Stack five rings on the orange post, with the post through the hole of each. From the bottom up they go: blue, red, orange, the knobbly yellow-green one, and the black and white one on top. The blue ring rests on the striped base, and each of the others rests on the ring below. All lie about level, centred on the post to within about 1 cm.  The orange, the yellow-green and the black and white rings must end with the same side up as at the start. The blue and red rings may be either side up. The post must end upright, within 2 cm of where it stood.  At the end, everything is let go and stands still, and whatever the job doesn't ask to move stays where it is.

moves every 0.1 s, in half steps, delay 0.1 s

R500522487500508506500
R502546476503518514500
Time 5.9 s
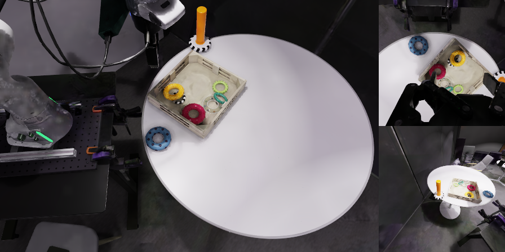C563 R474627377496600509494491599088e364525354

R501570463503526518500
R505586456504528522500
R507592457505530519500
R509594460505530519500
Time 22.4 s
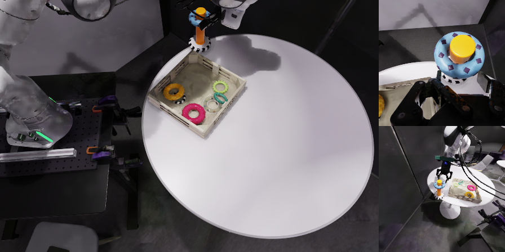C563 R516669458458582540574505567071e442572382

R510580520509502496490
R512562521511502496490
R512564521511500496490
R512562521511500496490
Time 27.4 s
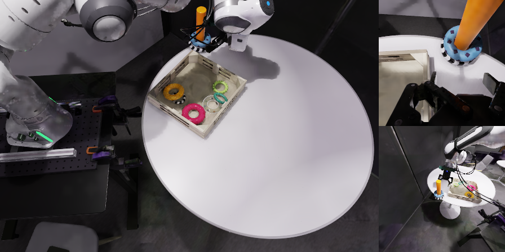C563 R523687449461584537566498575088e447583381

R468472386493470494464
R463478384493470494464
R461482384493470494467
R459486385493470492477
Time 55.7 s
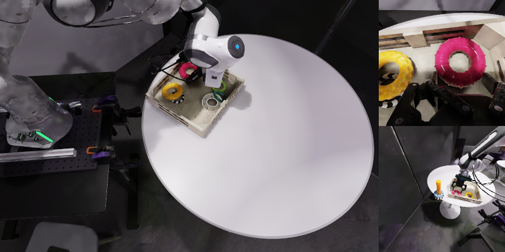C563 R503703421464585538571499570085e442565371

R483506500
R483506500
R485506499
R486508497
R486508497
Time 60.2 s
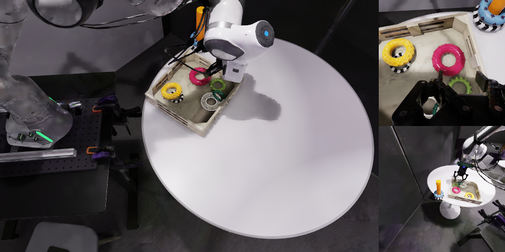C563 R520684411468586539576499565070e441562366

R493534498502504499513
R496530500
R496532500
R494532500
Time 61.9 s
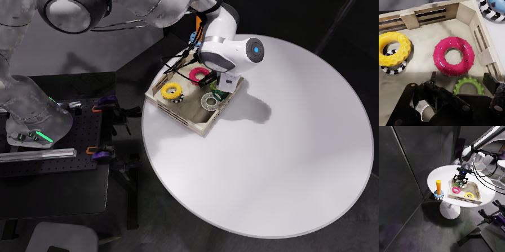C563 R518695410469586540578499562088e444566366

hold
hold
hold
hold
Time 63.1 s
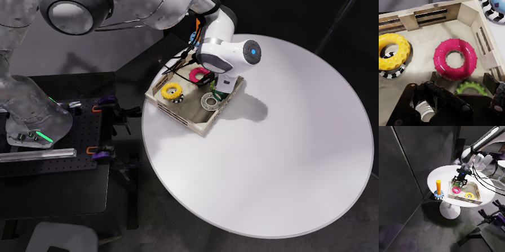C563 R516697412469586541578499563088e444566366

R493526503
R494524502
R495524504
R497518503
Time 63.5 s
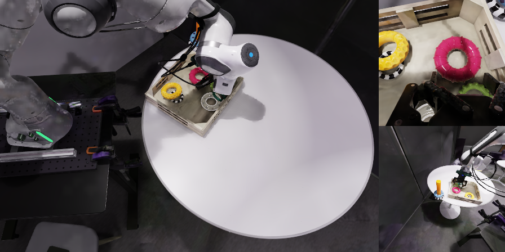C563 R515701412469586541578499563088e445568366

R497518503
R497518503
R500514504
R500512504
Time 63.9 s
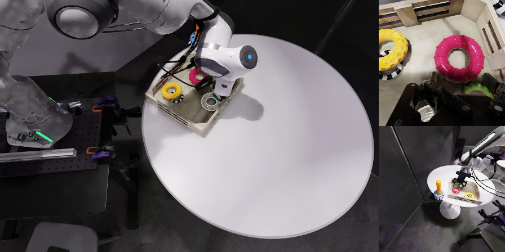C563 R515703412469586541578499563088e445569367

R501508504
R501506504
R501504504
R501504504
R501504502
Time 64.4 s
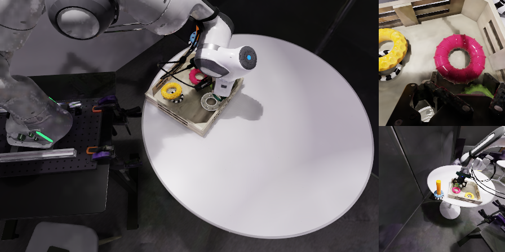C563 R514703412469586541578499563088e446569367

R502504499
R503502497
R503502497
R503500497
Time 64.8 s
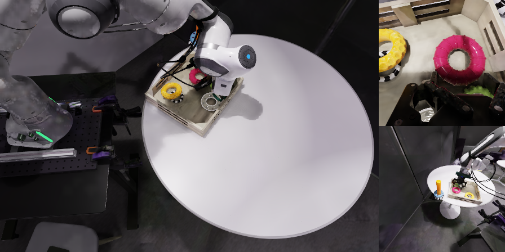C563 R514704413469586540578499563088e445569367

hold
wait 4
R495500504
R491502510501500502500
R490502508
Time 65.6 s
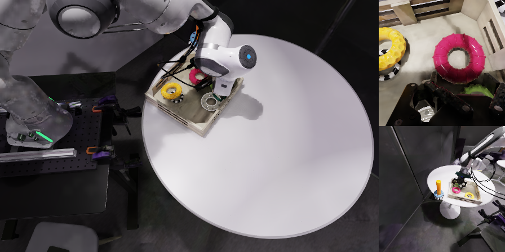C563 R515704413469586540578499563088e446570368

R489500511
R488500509
R488498509
R486498509
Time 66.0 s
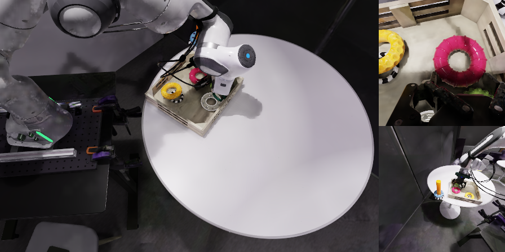C563 R514704414468586540578499563088e445570368

R486498507
R488498507
R488498502
R489498500
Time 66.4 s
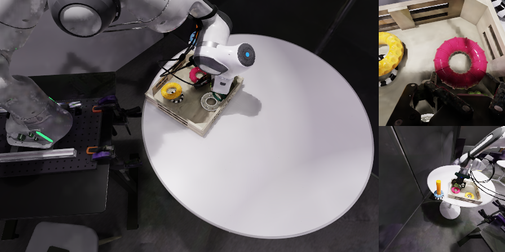C563 R513704415468586540577499563088e445570369

R489498500499502503486
R489498500499502503486
R489500500499502503487
R489500500
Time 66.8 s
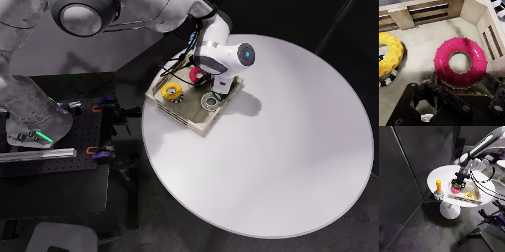C563 R513704416468586540577499563087e445570369

R489500500
R489500500
R491500499
R495500498
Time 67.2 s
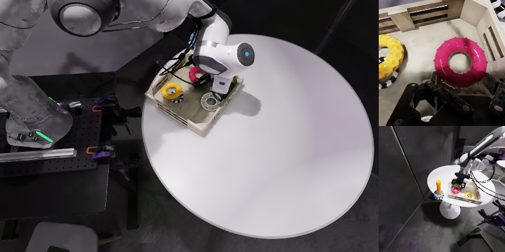C563 R513704416468586540578500563087e445570369

R497500497
R499500496
R499500496
R499500496
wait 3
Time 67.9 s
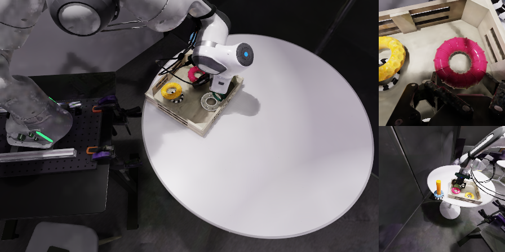C563 R512704416467586540578500563087e445569369

R503500497
R503500497
R503500497
R503500497
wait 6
R499476498
R499452496
R498408505
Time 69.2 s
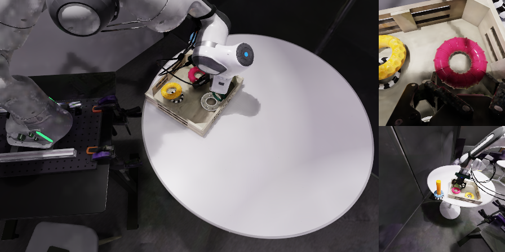C563 R512704415468586540578500563087e445568369

R497368514500498500490
R493338533
R488326547501496504490
R486330565500496506490
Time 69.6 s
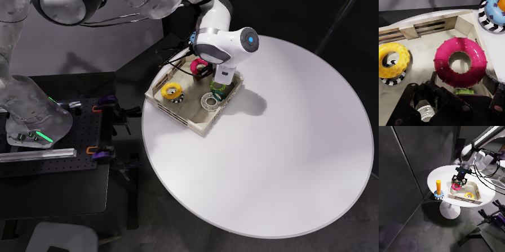C563 R515689417470587540577498563087e440561368

R484340578500496506490
R488356594500496506490
R493366607500496506490
R498394608500496506490
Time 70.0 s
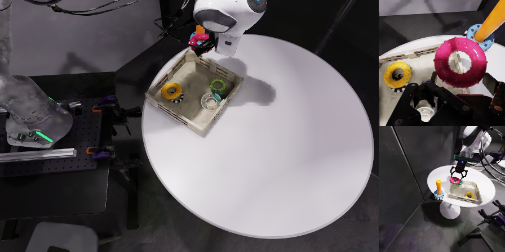C563 R514666427469587539577498564087e433552370

R498416603500496506490
R500434598500496506490
R501454572500496506490
R503468578500496506490
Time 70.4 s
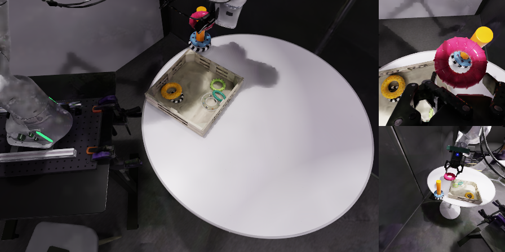C563 R514654442469587539576498565087e431551373

R504480580500496506490
R504488584501496508490
R502492580501496508490
R503494561501498508490
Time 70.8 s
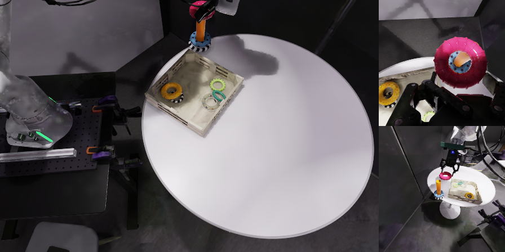C563 R514651451469587538575498566087e431553377

R504498550500498506490
R503502542500498506490
R502504540500498506490
R499504539500498506490
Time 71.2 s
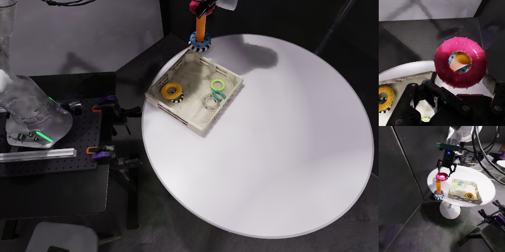C563 R514652457469587538575498566087e433556379

R499504539500498506490
R499502537500498506490
R501502536502498506490
R501502536502498506490
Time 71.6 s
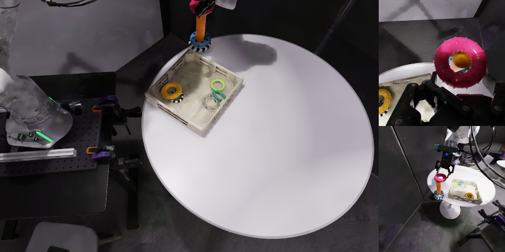C563 R514654460468587538575499566087e434558381

R501500532
R502498527
R500496523
R499494520
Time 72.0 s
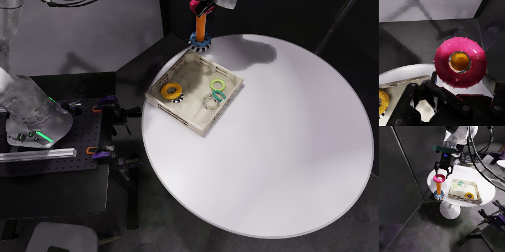C563 R514654462468587538575499566087e435559381

R499492520
R498492518
R498492518
R500494513
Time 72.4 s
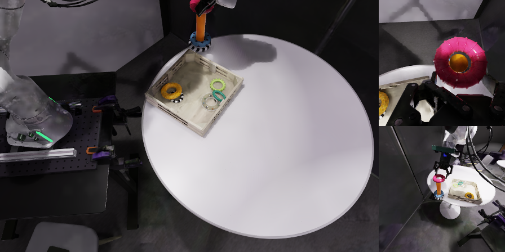C563 R514654463467586538575499566087e435560382

R503496507
R503498501
hold
hold
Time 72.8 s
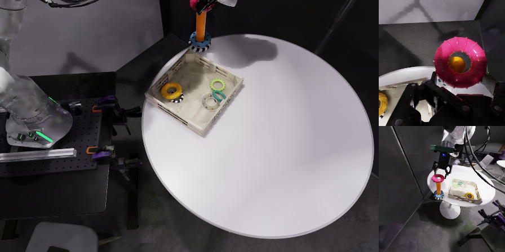C563 R514654464466586538575500567087e436562383

hold
hold
hold
R497496499
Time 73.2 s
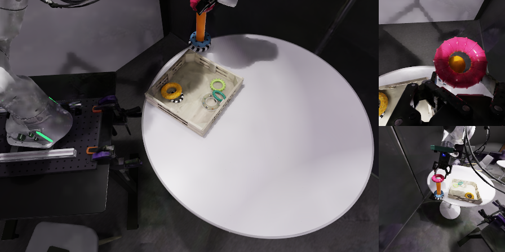C563 R514654464466586538575500566087e436562383

R496496501
R496496501
R496498501
R496498500
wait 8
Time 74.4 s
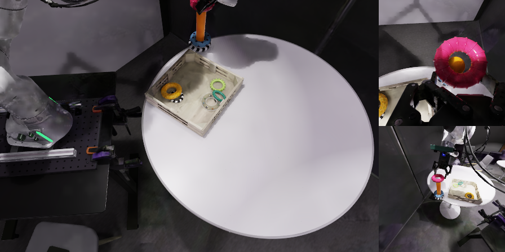C563 R514654464466586539575500566087e436562383

hold
hold
hold
R502506499
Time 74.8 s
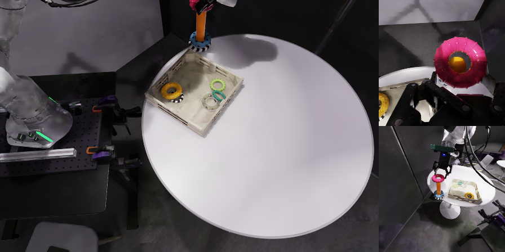C563 R514654464466586538575500566087e436561382

R501510497
R501520497
R504526499
R505532502
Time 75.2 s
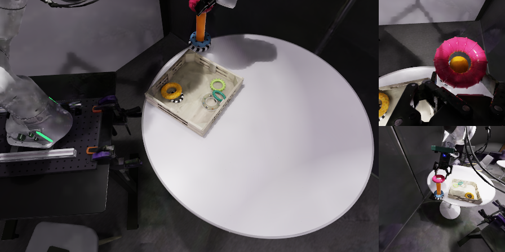C563 R513655463465586538574501567087e436561382

R508534505
R514538508
R514542510
R517560511
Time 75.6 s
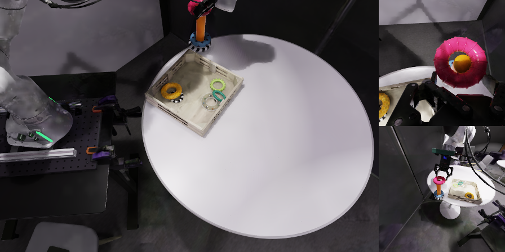C563 R512658462464586537574502567087e436561382

R517576511
R517596511
R517608511
R518586513
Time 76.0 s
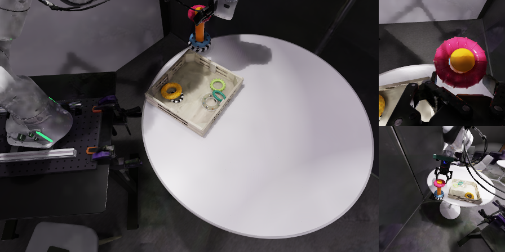C563 R512666462464586537574502567087e437564383

R518582513
R518574515
R521570516
R521554516
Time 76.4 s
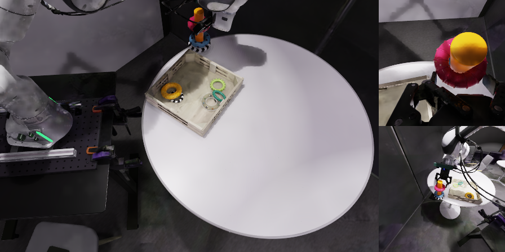C563 R512678462464586537574502567087e440569384

R521550516
R522544518
R523542517
R523540517
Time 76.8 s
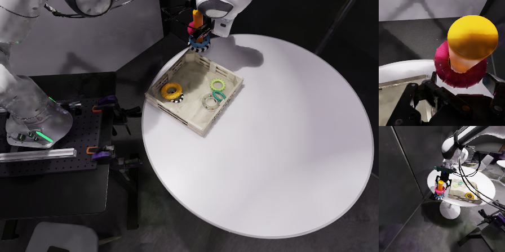C563 R511683461464586537574502567087e441572385

R523538517
R524536519
R524536519
R524536519
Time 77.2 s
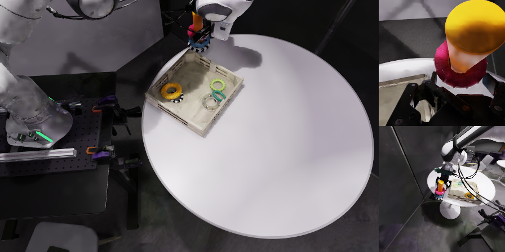C563 R511687461464586537574502567087e442574385

R523532517
R523526517
R522520518
R522516518
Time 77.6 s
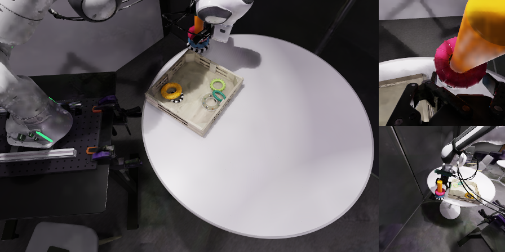C563 R511689461464586537574502567087e442575386

R522514518
R522514518
R519514516
R515510511
